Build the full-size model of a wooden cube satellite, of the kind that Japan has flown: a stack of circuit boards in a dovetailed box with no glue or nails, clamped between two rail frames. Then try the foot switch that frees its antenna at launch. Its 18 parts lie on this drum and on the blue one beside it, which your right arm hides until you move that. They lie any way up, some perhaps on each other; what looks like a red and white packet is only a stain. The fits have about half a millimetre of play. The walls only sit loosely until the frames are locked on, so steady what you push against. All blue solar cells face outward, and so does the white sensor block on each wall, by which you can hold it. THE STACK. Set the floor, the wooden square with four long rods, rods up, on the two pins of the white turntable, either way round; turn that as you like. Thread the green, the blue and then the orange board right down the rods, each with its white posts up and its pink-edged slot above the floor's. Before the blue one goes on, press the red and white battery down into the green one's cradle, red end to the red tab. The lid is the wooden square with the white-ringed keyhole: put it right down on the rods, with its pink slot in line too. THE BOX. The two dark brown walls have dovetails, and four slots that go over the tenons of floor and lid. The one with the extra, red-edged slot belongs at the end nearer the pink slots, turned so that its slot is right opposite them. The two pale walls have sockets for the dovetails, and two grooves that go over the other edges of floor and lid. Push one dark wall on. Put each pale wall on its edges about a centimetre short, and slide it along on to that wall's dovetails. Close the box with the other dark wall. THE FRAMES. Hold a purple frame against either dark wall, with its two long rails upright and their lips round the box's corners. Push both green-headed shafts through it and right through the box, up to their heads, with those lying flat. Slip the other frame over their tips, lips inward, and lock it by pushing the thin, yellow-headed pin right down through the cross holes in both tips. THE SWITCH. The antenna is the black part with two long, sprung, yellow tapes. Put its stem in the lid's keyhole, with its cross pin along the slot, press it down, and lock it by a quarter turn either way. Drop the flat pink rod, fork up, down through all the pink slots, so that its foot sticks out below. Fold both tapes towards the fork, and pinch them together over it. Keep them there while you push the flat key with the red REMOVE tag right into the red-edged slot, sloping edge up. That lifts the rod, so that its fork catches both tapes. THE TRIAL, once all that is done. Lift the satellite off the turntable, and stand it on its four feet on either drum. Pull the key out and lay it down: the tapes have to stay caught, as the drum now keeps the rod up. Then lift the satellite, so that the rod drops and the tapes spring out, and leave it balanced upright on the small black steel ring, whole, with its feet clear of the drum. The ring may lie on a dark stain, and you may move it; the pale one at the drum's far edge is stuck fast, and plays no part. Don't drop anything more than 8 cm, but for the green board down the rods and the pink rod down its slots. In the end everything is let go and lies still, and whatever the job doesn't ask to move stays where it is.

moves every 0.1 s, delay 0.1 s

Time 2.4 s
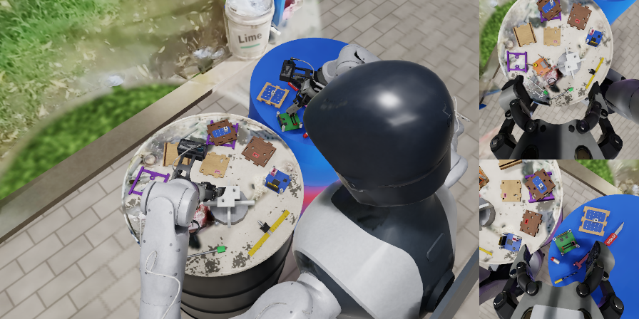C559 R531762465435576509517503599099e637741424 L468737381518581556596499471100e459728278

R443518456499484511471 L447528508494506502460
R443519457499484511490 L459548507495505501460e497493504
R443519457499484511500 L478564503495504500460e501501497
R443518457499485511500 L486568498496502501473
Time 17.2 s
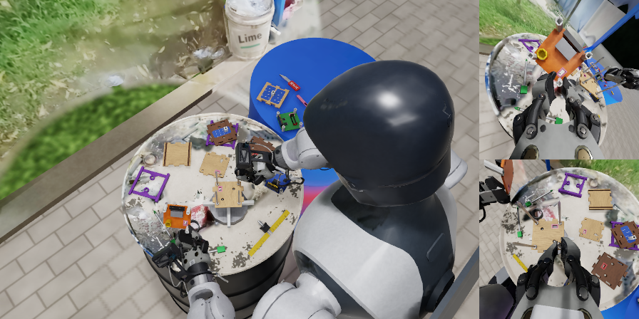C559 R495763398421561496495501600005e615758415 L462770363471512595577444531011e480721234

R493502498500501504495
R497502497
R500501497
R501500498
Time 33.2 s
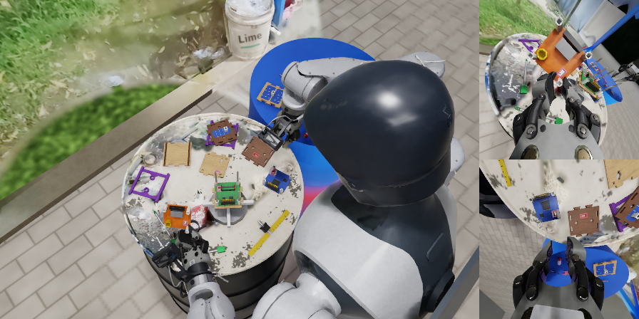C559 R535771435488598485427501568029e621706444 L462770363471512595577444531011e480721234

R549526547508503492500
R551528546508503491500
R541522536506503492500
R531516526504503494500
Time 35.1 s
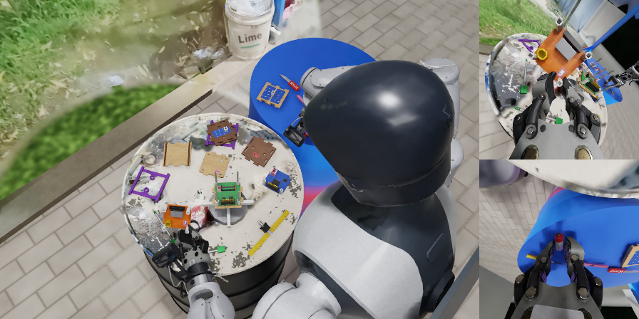C559 R557793458501600500429501570014e630708441 L462770363471512595577444531011e480721234

R500501499499500500486
R500501499500500500486
R500501499500500500486
hold
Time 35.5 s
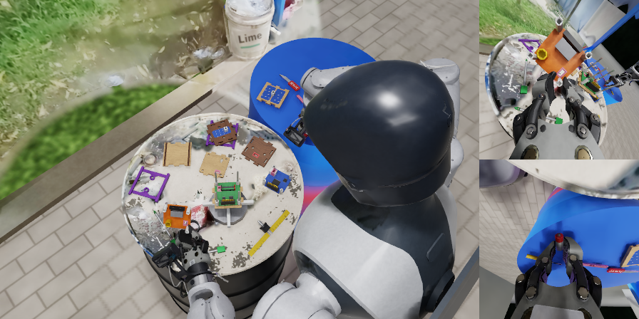C559 R557793458501600499429501570014e630708441 L462770363471512595577444531011e480721234

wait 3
R500491499
R500481500
R493460506502499504490
R487445510503498507490
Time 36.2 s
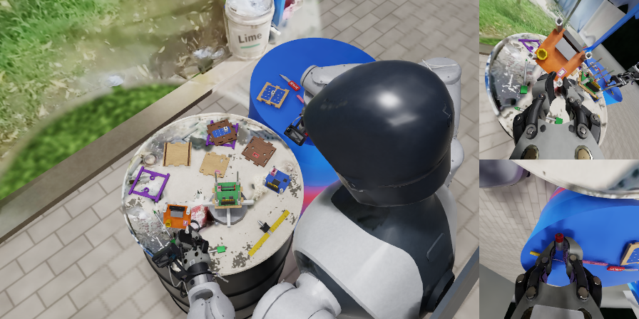C559 R557786457501600498428502570014e631706441 L462770363471512595577444531011e480721234

R477435517505496512490
R470433522507494516490
R466432521507493518490
R466432519507492518490
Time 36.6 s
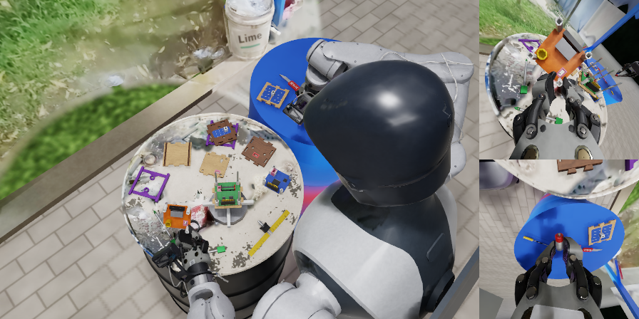C559 R546763462481598503425484564014e634697440 L462770363471512595577444531011e480721234

R459428514509487521490e502435489
R451419511511482526490e504451488
R446428497512477527490e504477493
R444446482511474526490
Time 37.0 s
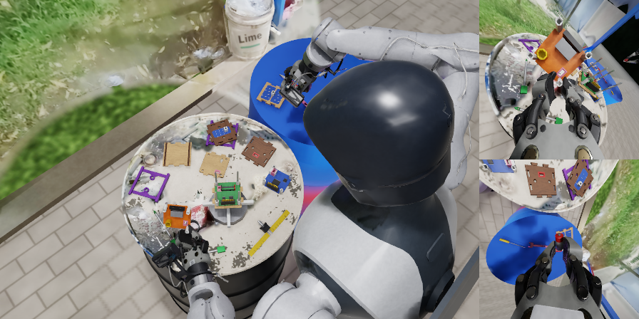C559 R531742464456589505422458547014e633683438 L462770363471512595577444531011e480721234

R447467468508472521490
R451480465507472518490
R453488462507470514490
R456493460508469511490
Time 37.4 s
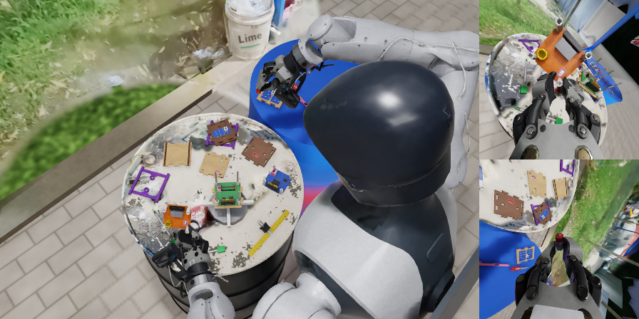C559 R507728450429569487430429503014e627682440 L462770363471512595577444531011e480721234

R459498458509468508490
R462501457510468505490
R465505457511467502490
R467507456512467501490
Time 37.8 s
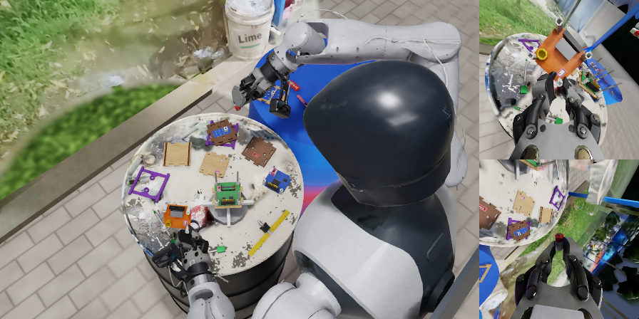C559 R492728433435566463446425462014e610677441 L462770363471512595577444531011e480721234

R471510457512468499490e442495495
R475512456513467498490e440497491
R483516456514468495490
R492519457516470492490
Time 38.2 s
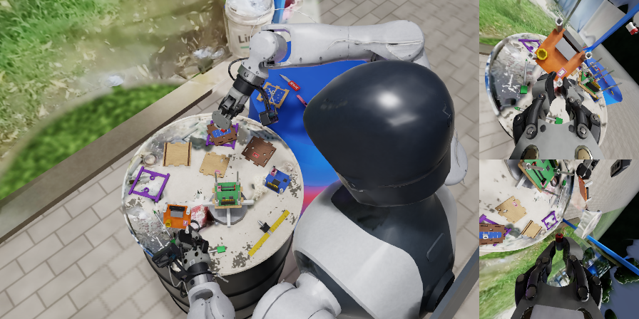C559 R484732418455575451467435432014e590675439 L462770363471512595577444531011e480721234

R503523460518472490490
R511526461520473488490
R517526462520473487490
R518527463521473487490
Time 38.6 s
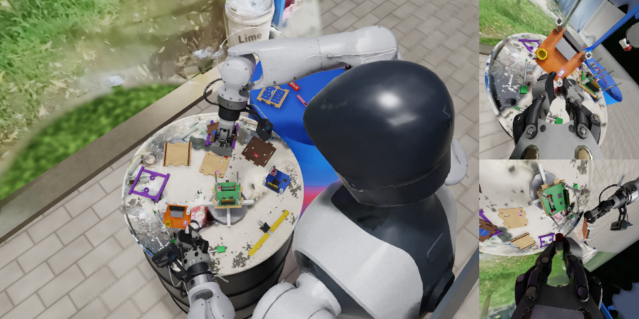C559 R487744401491593463495463407014e572670429 L462770363471512595577444531011e480721234

R512524477513484492490
R504520488505493497490
R501511500
R501504499
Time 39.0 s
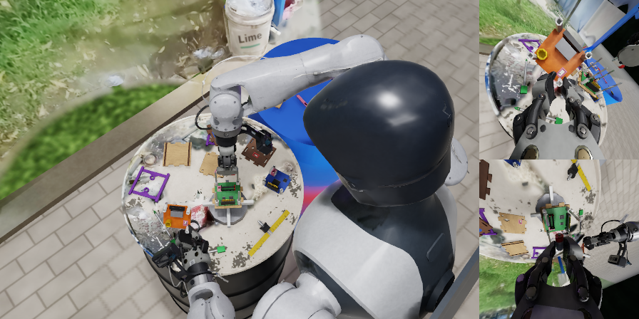C559 R490752395503597474507474404014e564668422 L462770363471512595577444531011e480721234

hold
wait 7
R498509500501501500490
R496519500501502499490
R499528499
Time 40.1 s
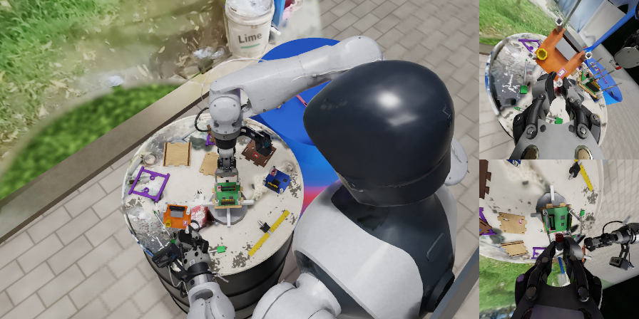C559 R489755395502597475506475403014e563670422 L462770363471512595577444531011e480721234

R500531500
R501531500
R501531499
R501519499
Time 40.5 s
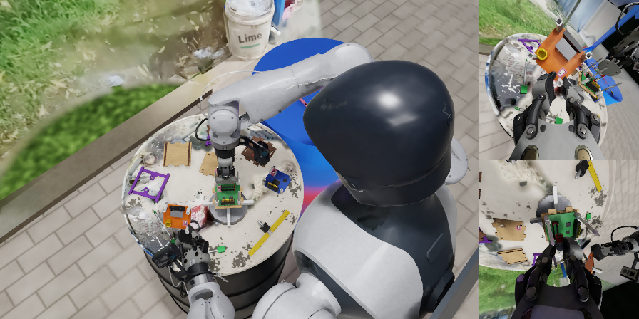C559 R489767395502597476505475403014e560675422 L462770363471512595577444531011e480721234

R502507499
hold
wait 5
R500502500
R500504500500501501490
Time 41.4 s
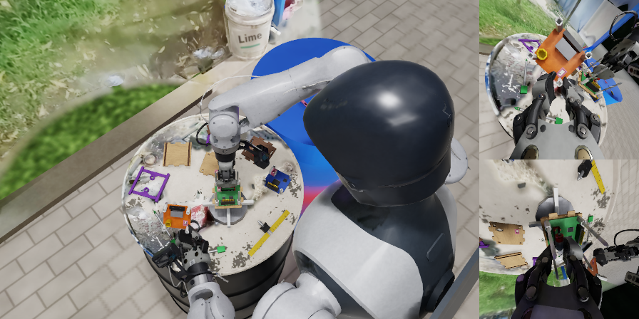C559 R489769395503597475505475403014e559677423 L462770363471512595577444531011e480721234

R500505500
R501506501
R501507501
R501507501
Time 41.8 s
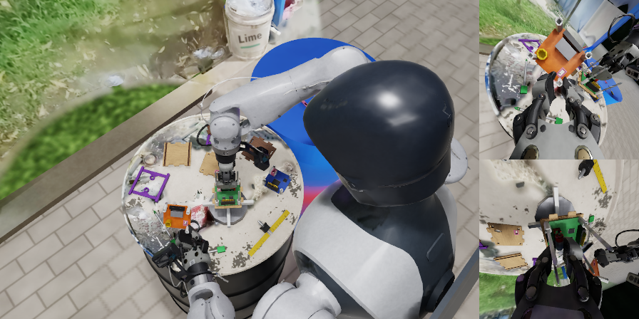C559 R489771395502597475505475403014e559677423 L462770363471512595577444531011e480721234

R500507500
R501507500
R501504500
R500502500
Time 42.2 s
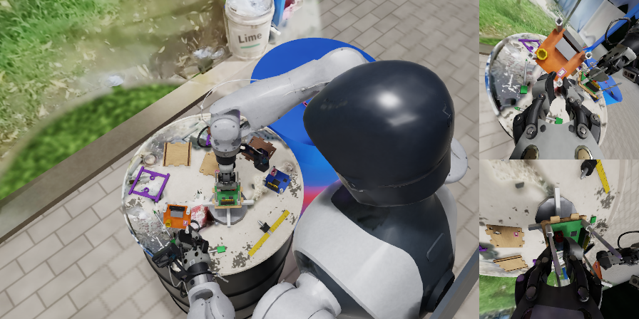C559 R489772395502597475505475403014e559678423 L462770363471512595577444531011e480721234

R500502500
R501502500
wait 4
R501502500500499500514
R501502500500499500508
R501502500500500500505
R500503502
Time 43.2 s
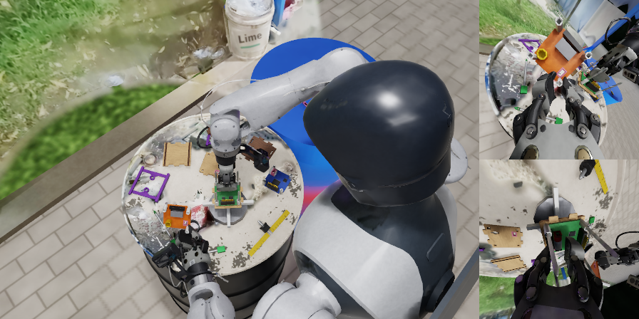C559 R489772394502597474506474404020e559678423 L462770363471512595577444531011e480721234

R500503502
R501503502
R501503502
R500503502
R500502502
R501502502
R501503502
R500503502
R500502502
R501502502
R501493502
R500483502
R499465502
R498453502
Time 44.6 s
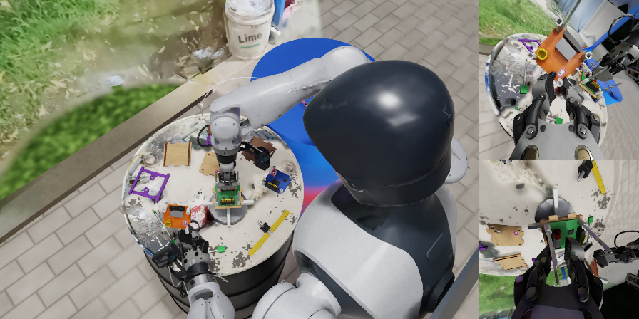C559 R490768394503597475505474403020e560676423 L462770363471512595577444531011e480721234

R498449503500506500500
R500451503500512499500
R502456504498522498500
R505460504497530497500
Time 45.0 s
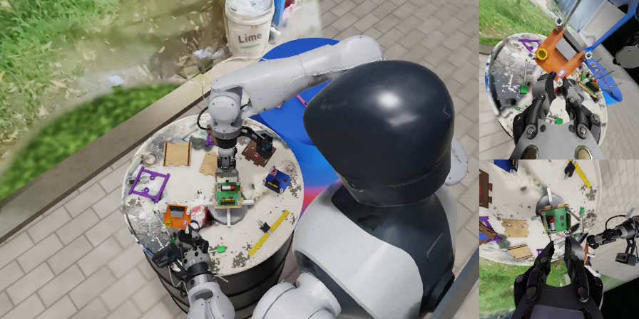C559 R490750395501596473491473404020e565668423 L462770363471512595577444531011e480721234

R510465506497533496500
R513468507497533496500
R519475510497533496500
R524480512497533496500
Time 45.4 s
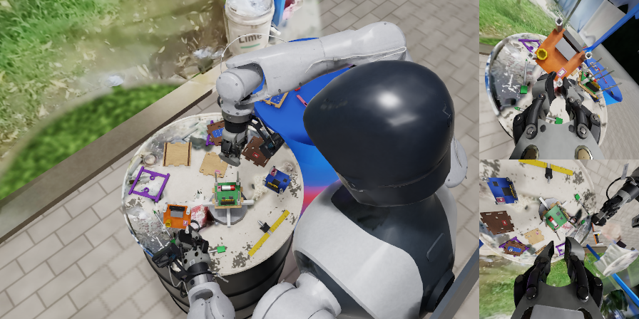C559 R496736397493595470440472425020e578661426 L462770363471512595577444531011e480721234

R529484514496533496500
R531487514496532496500e545479500
R533491514496532496500e543463482
R534494520499534495500
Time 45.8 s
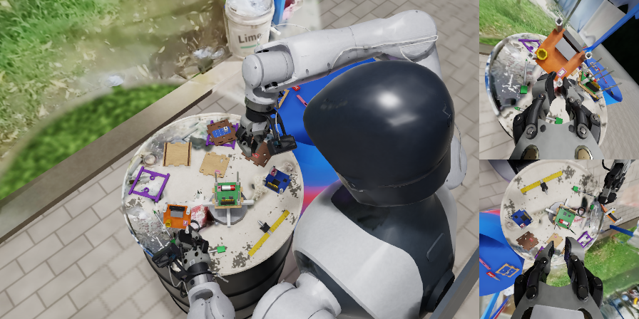C559 R506733400486594468413473459020e591657429 L462770363471512595577444531011e480721234

R535499521499535495500
R535503518498534495500
R535508517498533495506e524468461
R534512517498533495506e516469457
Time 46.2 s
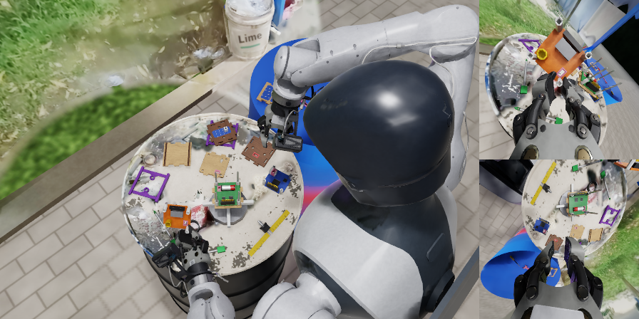C559 R521734407477593473403480515022e606643417 L462770363471512595577444531011e480721234

R535518519499533494500
R534522517498533494500
R531532514497534493500
R528541513497534493500
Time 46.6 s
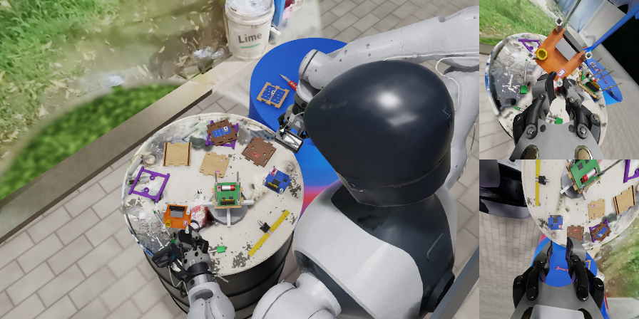C559 R531742413473594480418488556026e608636407 L462770363471512595577444531011e480721234

R523555508498530494500
R517567504497528494500e466517528
R515573499495526493500e462529541
R512574496494525494500
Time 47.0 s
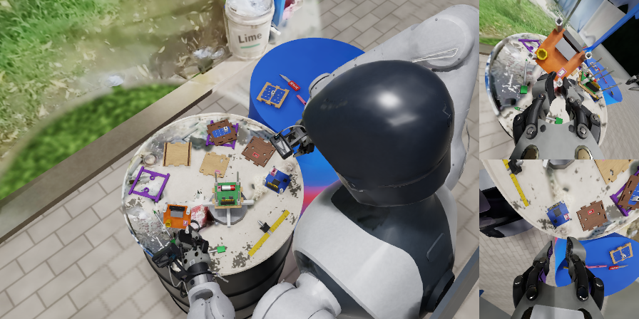C559 R538768418472596491455495589026e596640411 L462770363471512595577444531011e480721234

R510559495495519495500
R507544496496513497500
R501522498498507499500
R501507497
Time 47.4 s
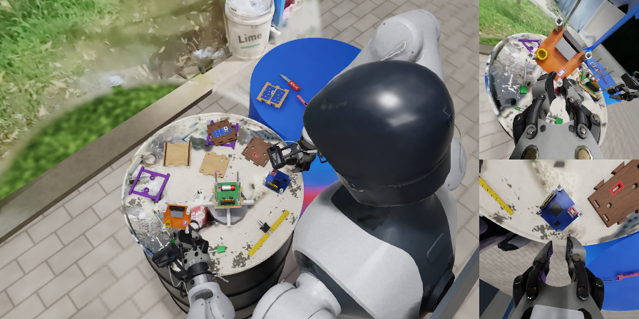C559 R541787417476597492475501597026e585651422 L462770363471512595577444531011e480721234

R498500500e504502504
R498500501e504502504
R498499500
R498499500
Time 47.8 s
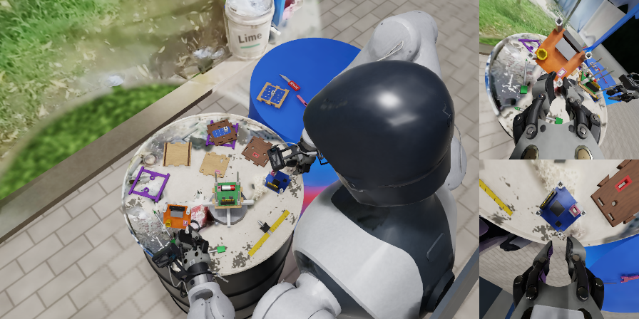C559 R541787417476597492475501597026e585652423 L462770363471512595577444531011e480721234

hold
hold
R498511501501500501500
R496523501
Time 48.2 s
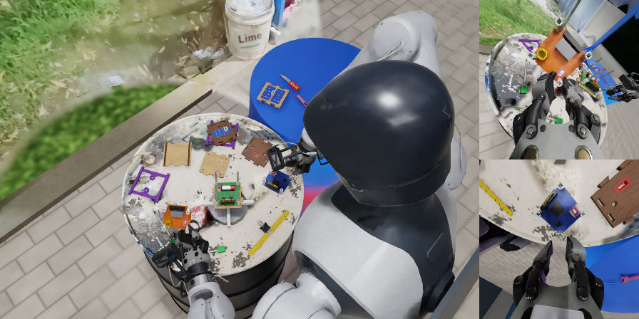C559 R540787417475596493475501597026e585653424 L462770363471512595577444531011e480721234

R499527497
R499524497
R500514498500500500474
R501506498500500500474
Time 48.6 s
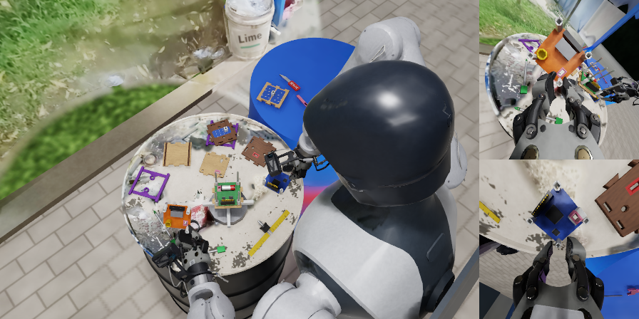C559 R539796417474596494475500597013e580660427 L462770363471512595577444531011e480721234

R501501498500500500487
R501501499500500500490
R501501499500500500490
R501501499500500499490
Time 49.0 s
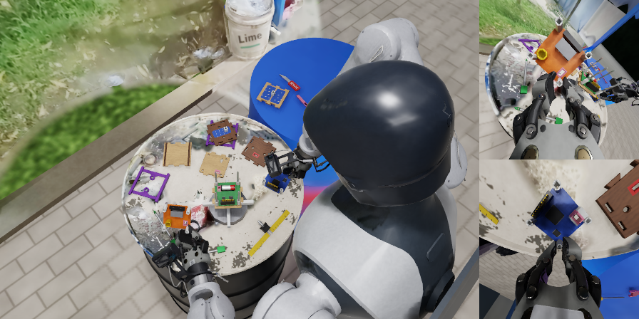C559 R538796417473596494475499597010e579660427 L462770363471512595577444531011e480721234

R502501499
R501501499e503502503
R501501499
hold
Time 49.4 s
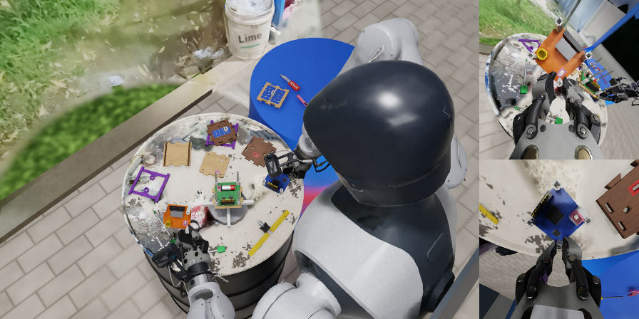C559 R538796417474596494475499597011e580660428 L462770363471512595577444531011e480721234

R501501499
R501501499
R501501499
R501501499
R501491499
R502482499
R496461500500499501490
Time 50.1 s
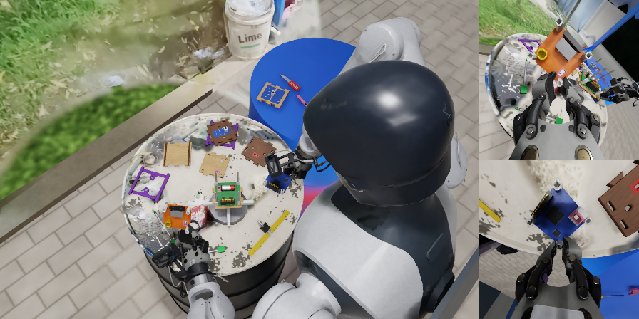C559 R539793416475597493475500597011e583657426 L462770363471512595577444531011e480721234

R493446499500498501490
R484434499501496502490
R479430496502494502490e543468475
R474429495502492503490e540476478
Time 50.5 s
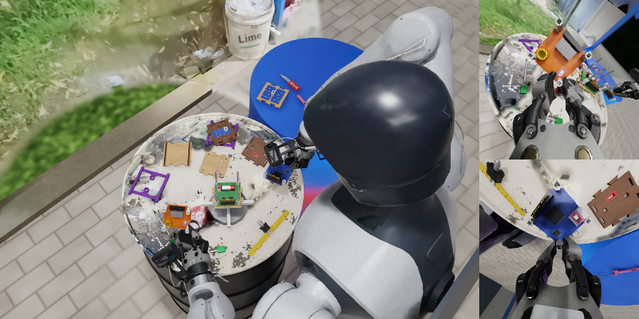C559 R536770414477597492470501595011e593645417 L462770363471512595577444531011e480721234

R471430492500491503490
R458441489502486503490
R446452483502482503490
R440475476501478501490e463508503
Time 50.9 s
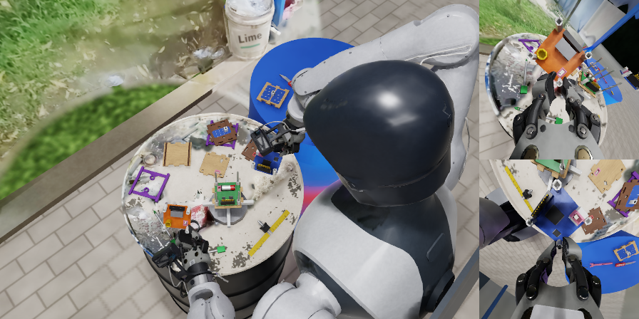C559 R522747408477596486452501588011e597640411 L462770363471512595577444531011e480721234

R436493474501476501490e449519510
R441503473500478500490
R446505475500480499490
R469512485500489499490
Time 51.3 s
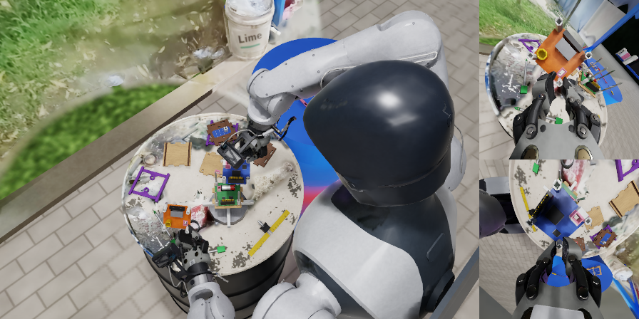C559 R501745400481597482429500570011e582644412 L462770363471512595577444531011e480721234

R490517495e487514509
R500511500e498508509
R500503498
hold
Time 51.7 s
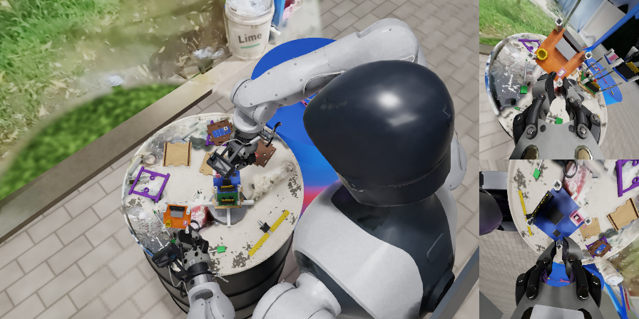C559 R496750397483597481425500566011e574649413 L462770363471512595577444531011e480721234

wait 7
R501502501501501501490
R501504501501502502490
R502505500
R502505501
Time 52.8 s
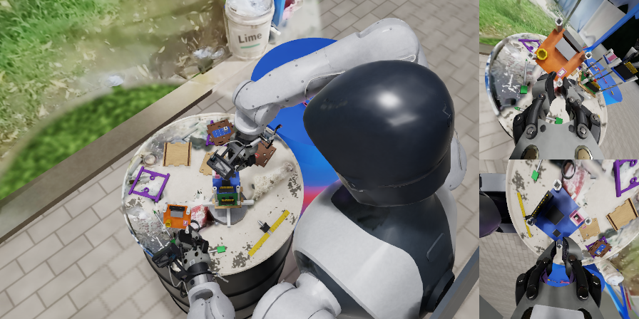C559 R495751397481596481426498567011e575649414 L462770363471512595577444531011e480721234

R501506501
R502508501
R502509500
R501509500
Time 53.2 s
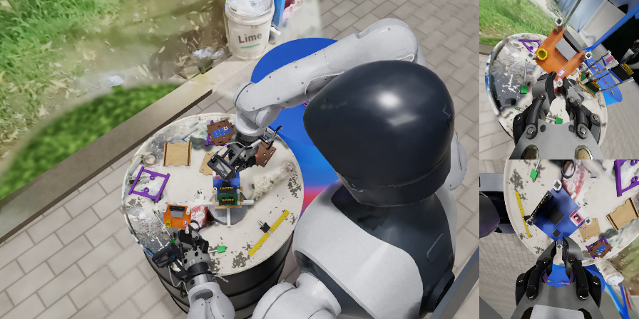C559 R496753397481596482426498567011e574650414 L462770363471512595577444531011e480721234

R500507500
R501504500
hold
hold
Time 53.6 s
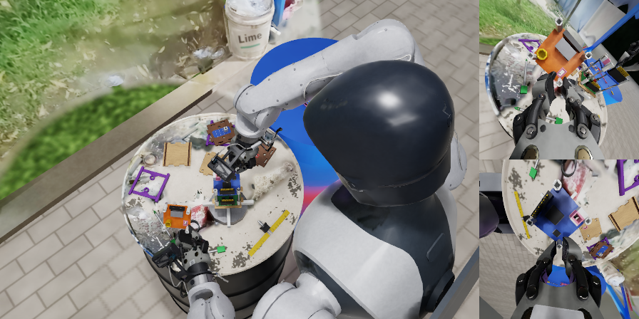C559 R496754397481596482426498567011e574651415 L462770363471512595577444531011e480721234

hold
R500504500
R500507500
R501507500
R501506500
R501507500
